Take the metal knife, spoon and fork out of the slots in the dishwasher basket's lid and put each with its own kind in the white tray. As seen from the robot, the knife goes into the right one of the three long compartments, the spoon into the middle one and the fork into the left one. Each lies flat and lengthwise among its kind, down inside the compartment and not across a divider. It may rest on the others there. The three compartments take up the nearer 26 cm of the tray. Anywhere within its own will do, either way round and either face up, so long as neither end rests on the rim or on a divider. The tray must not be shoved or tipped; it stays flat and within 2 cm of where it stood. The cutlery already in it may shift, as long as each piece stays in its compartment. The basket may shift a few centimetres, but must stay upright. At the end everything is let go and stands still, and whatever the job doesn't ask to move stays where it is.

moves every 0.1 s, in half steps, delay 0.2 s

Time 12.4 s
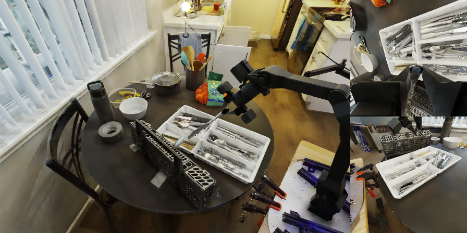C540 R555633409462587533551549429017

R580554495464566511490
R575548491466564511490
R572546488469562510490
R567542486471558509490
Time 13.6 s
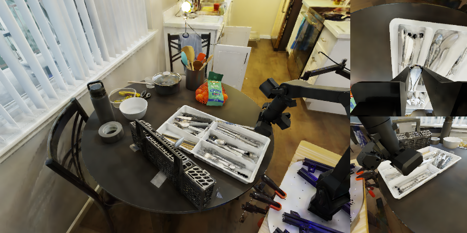C540 R592655404477596514445499417017

R503502497
R501502496
hold
hold
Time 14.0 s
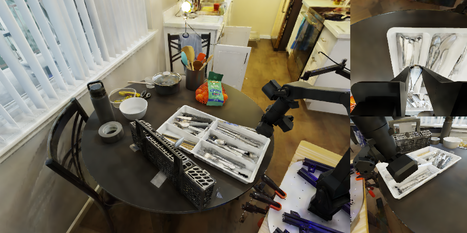C540 R594656403477597513439496421017

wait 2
R500512500
R502524501
R500524500
R500524500
R500528500
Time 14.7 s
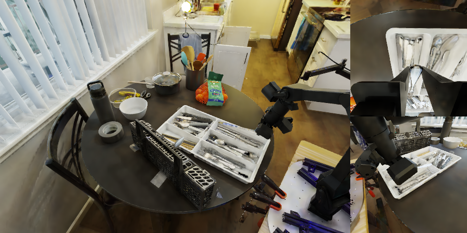C540 R594659403477596513439496421017

R500532500
R501522498
R500522500
R500526500
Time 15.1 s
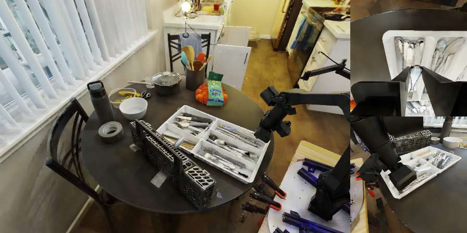C540 R594664402477596513439496421017

R500532500
R501524498
R501516498
R500514500
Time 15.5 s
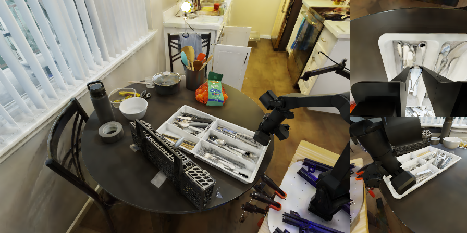C540 R594669402477596513439496421017

R498510499
R500504500
R500500500500500500518
R500502500500500500518
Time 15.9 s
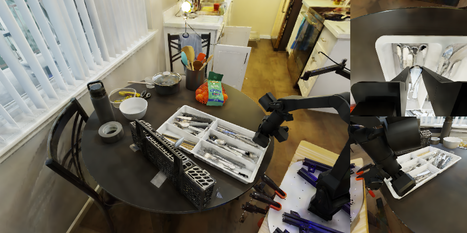C540 R594671402477596513439496421017

R499502497500500500514
hold
hold
hold
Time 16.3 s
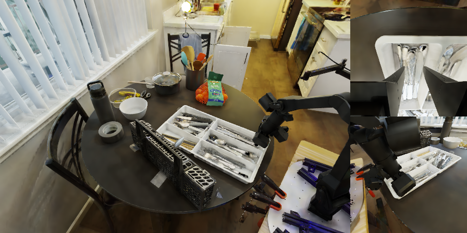C540 R594671402477596513439496421032

hold
R500488500
R500476500
R498468499
R498474499
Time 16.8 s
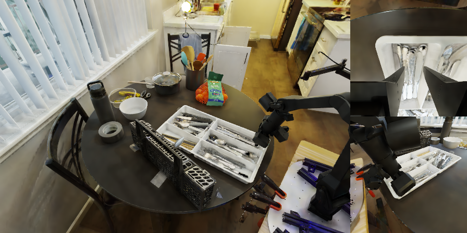C540 R594671402477596513439496421033

R498476495500498500500
R496474494
R492470493500496500500
R494470494
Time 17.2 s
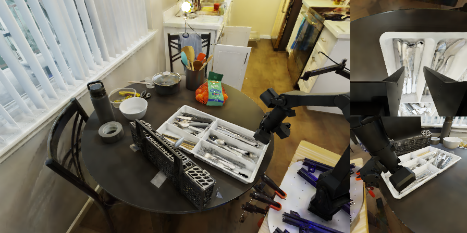C540 R594665402477596513439496421033

R495480496
R499494497
hold
hold
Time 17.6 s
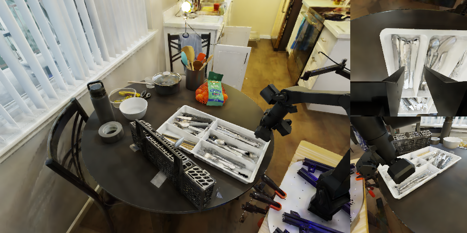C540 R593660400477597512440496420033

hold
R493498502503494499500
R471492509510478495500
R441484517521458488500
R410478521533440484500
R381470517540428483500
R356460506547418481500
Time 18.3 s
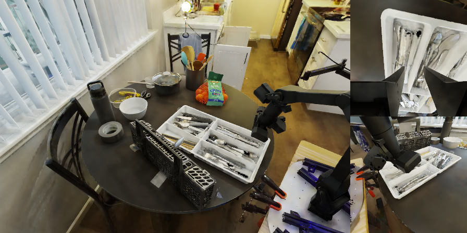C540 R585658402478596517457507410033

R336450490554412479500
R322444468558410480500
R317440443557412482500
R322436421557418484500
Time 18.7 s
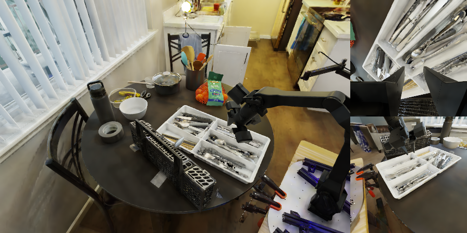C540 R555651402474590535516540410033

R338436406555426488500
R360442399550436492500
R389450405540450495500
R421462423531464496500
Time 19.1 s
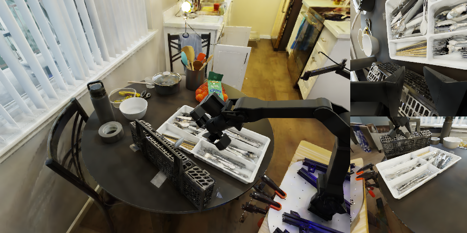C540 R524641388460578547559562448033

R455476452518478498500
R483490481507490498500
R495498496
hold
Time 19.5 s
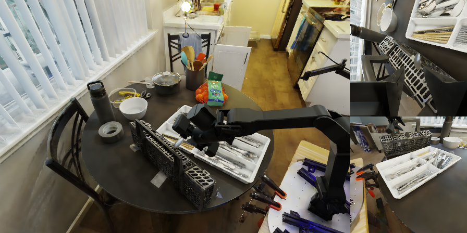C540 R507633372447568550571568482033

hold
hold
R497512503499500502500
R492522506498500506500
R492526506
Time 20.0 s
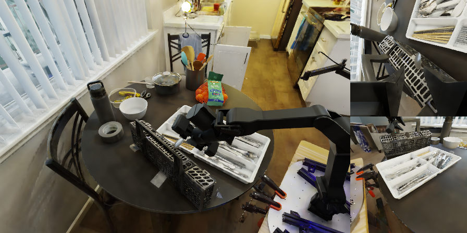C540 R507634372447568550571568482033

R492522506497498503500
R492520506
R491520507
R492520506497498501500
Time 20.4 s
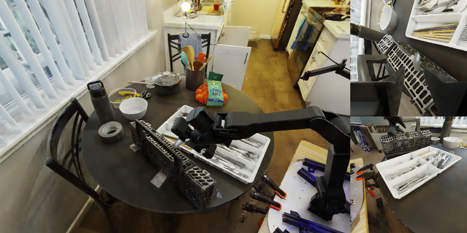C540 R505638373445568549569570482033

R494510504
R492510504
R492510506
R492512506
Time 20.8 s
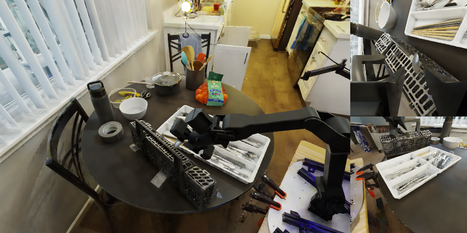C540 R504641374444568547568570481033

R494508506
R494508506
R494508504
R494508504
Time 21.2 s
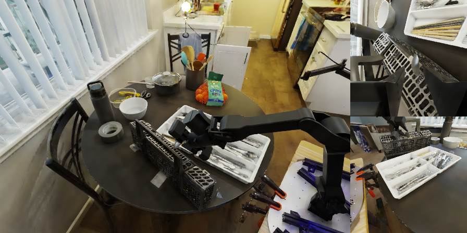C540 R502643375444568547568570481033

R495504502
R495506502
R493506502
R494506504
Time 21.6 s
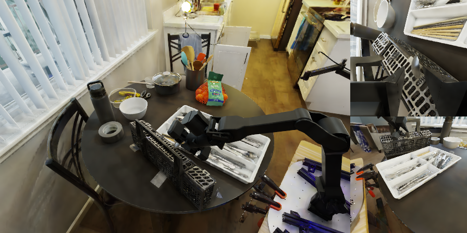C540 R502644376444568547569570481033

R494506504
R494506504499498502500
R494506504
R494508504
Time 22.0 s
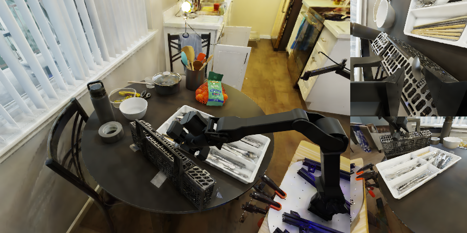C540 R500645377444568547568570481033

R496508505
R497504503
R497502501500500500495
R499502502500500500495
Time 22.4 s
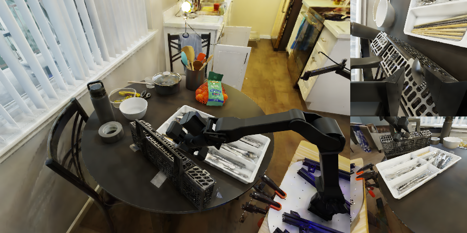C540 R500647378443568546568571481033

R498500499500500500490
R500500500500500500490
R501500498500500500490
R501500498500500500494
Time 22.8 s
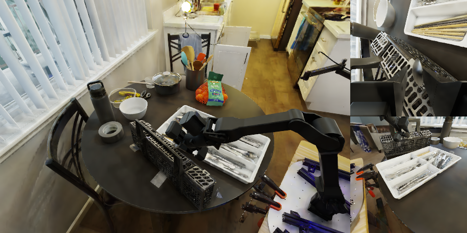C540 R499647378443568546568571481024

R500502500500500500493
R500500500502500501496
R501504498501500498495
hold
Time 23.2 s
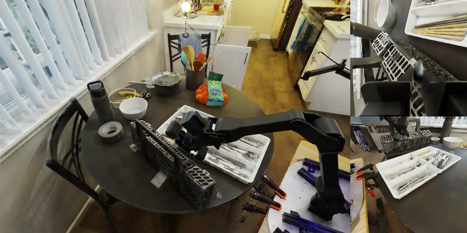C540 R499646378442567547567571481005

R500500500500500500505
hold
hold
hold
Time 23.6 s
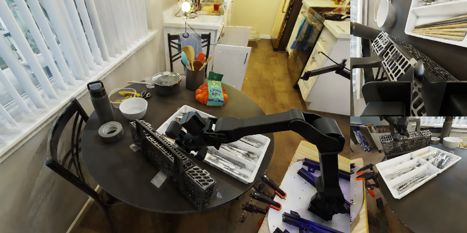C540 R499646378442567547568571481004

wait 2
R501488503495508502500
R503476503490518505500
R505472504485526507500
R508472503482530508500
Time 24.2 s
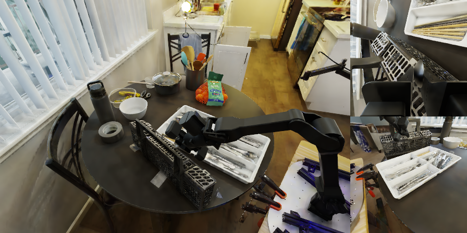C540 R499646378444568547567571478004

R506480500480532508500
R506482502480532508500
R506482502478532507500
R508482501478532509500
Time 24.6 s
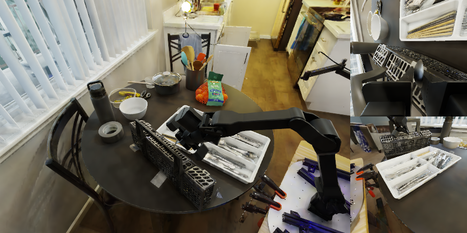C540 R501642379453572550557569456004

R510482501478530509500
R510484501478530507500
R512480502476530506500
R514476503476530508500
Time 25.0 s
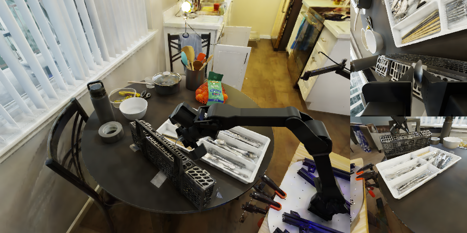C540 R503640379460577550544564437004

R515472505485518505500
R516472504493506502500
R517472506497502501500
R509478503
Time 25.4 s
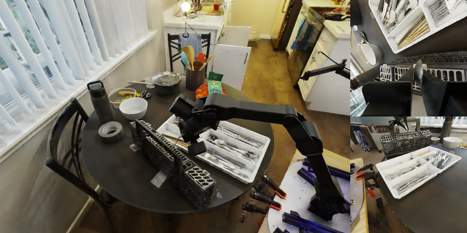C540 R506636380467583545528554421004

R509478503
R513474505
R516472502
R510478501
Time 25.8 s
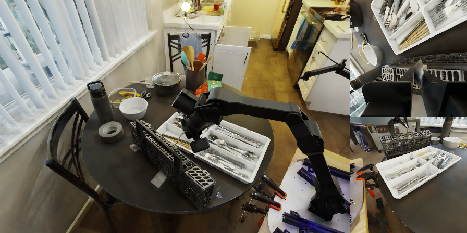C540 R508633380468584545528553420004

R504490501
R498494499
R497496501
R498496499
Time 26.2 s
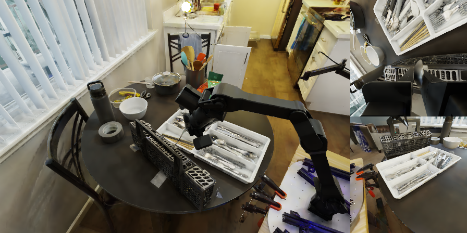C540 R510629381468583545528553420004

R497494501
R500494500
hold
hold
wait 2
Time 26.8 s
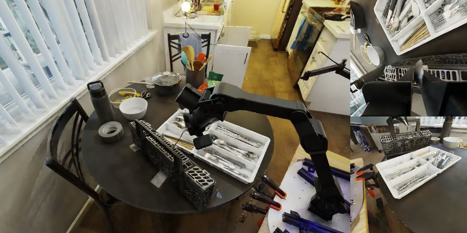C540 R510629381468583545527554420004

R506490502
R514482503
R515480501
R517482500
R517480500
R519478500
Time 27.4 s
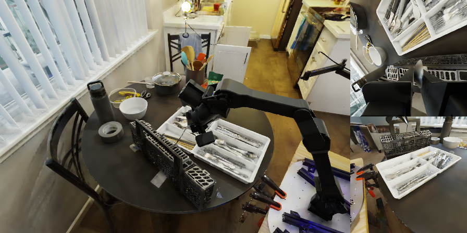C540 R512626382467583545527554420004

R522478499
R521478501
R521478501
R519480507500502500500
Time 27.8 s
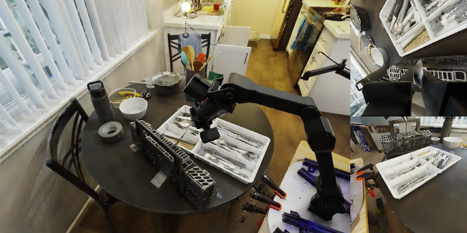C540 R516621382467583545527554420004

R521482512
R522484514500504500500
R514490509
R508494507501504498500
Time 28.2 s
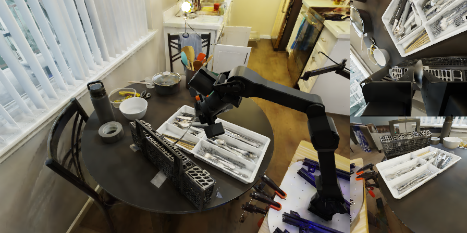C540 R519617383467583545526554420004

R506496506
R506498506
R504498506
R505498504500502500500
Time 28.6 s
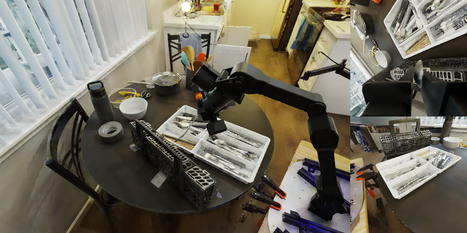C540 R521615385468583546525554420004

R506498506
R506500506500504500500
R507498509
R505498504
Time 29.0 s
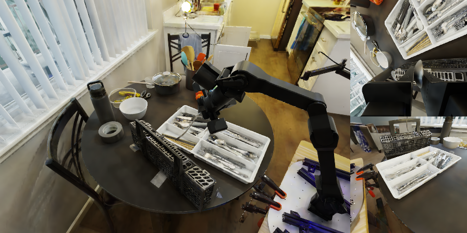C540 R522614386468583546524554420004

hold
hold
hold
hold
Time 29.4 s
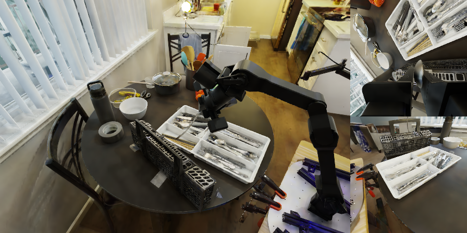C540 R523614387469583547523554419004

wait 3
R501502503499498497500
R501500503501496498500
R501502503501494496500
R502506501502492494500
R502504505504490495500
R505504504503488492500
